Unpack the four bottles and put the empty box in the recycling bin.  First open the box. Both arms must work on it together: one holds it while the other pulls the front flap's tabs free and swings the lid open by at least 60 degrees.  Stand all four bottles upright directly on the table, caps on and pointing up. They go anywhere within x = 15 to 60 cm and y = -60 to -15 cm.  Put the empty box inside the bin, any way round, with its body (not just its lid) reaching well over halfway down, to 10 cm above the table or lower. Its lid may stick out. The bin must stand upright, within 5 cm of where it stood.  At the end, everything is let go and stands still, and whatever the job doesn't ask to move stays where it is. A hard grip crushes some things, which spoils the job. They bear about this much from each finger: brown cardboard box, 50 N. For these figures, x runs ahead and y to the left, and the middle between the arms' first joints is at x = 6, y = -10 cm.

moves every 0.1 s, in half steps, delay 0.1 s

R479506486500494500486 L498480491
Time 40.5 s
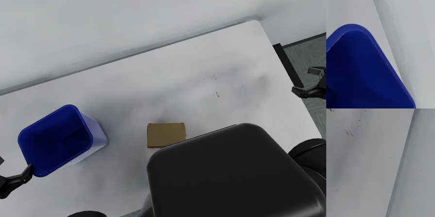C577 R632657319442559556570502571107e621637215 L375655243517558580598501479107e442640164

R460512474501488502486 L496458484
R433520456501478504476 L501434475
R418524445501474504484e490486447 L506422471502502501500e481462457
R411526441501472504477e494478440 L549448481502512501485e509466446
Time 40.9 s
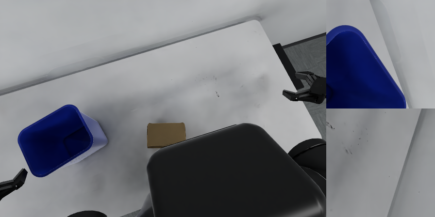C577 R620660312433556548559502580082e619637209 L376643239518556581598500479107e443638161

R412532436499472504484 L591484486498518501485
R412530437499472504477 L620504495501522498474
R412528437501472504484e499474454 L626506496503524497482e568482451
R411526439501472504477e510464457 L629506499504524495474e566470444
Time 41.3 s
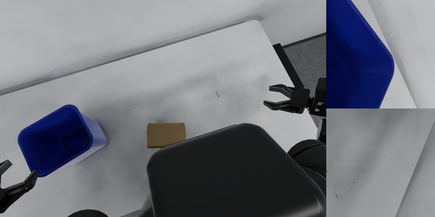C577 R602665300423554535542501591056e617634200 L398641238530554578593501464079e451634153

R413530434499472504484 L629512493499524496482
R410526437501470504477 L630512497501524496475
R409528439499472504484e510476478 L627512499503524497483e562460457
R411526439501472504477e519472483 L620524503503522497475e550450454
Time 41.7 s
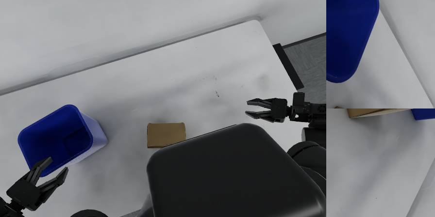C577 R584670288417552519523501597029e617630194 L423642238543552573586501449049e463629145

R411526433499470504484 L616538500500524494482
R412526437499472504477 L607556505500524494474
R411522441503472505484 L597566511501522496482e504468478
R411524441503470505494e516494509 L587580516504522495474e479472479
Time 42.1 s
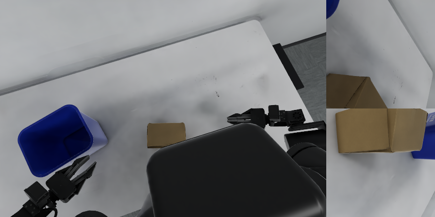C577 R566676275413549502502501600000e619627193 L444652241555550567577501436018e469624140

R411524441501472504500e520496516 L584596511499524496482
R431520449499476504500 L581602517499524496493
R446512462501482504500 L579598522504524495500e448518516
R474508482502490501500 L561578519504518495500e440510512
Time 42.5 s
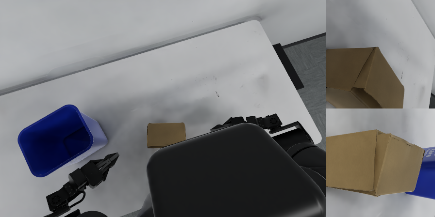C577 R551680265413547488486500599000e620627194 L460672245566548558565501424000e465624140

R493502496 L548562507499516498500
L524530505500508500500
L507508504e489500501
Le490496499
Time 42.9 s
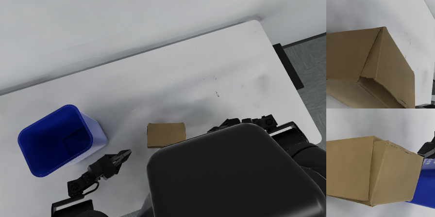C577 R550680265413547486484499599000e620628195 L466680246570547553560501420000e458626142

hold
hold
hold
R482512497499500504500 L513510512501500496500
R464524494498500508500 L524522526504500493500
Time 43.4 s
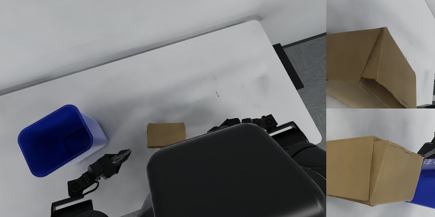C577 R549681265413546486484499599000e619629195 L467681246571547553560500420000e457627144

R438538491497500512500 L539536546507500491500
R422548490498500514500 L548548557509500490500e483544545
R416550489498500516500e475536530 L551546560510500488500e479544550
R417548491496500515500e478534535 L549546555508502488500
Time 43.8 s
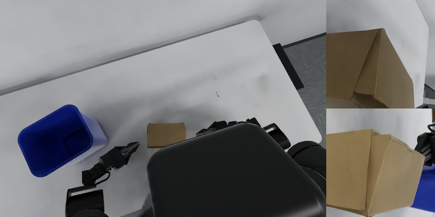C577 R535690263409538487485499599000e614635198 L476690256574538556561499420000e457634150

R442530492497498510500 L542526537506502493500
R459510497 L531508517
R473500499 L519502505e485496500
R480498498e513500512 L516500502e478494498
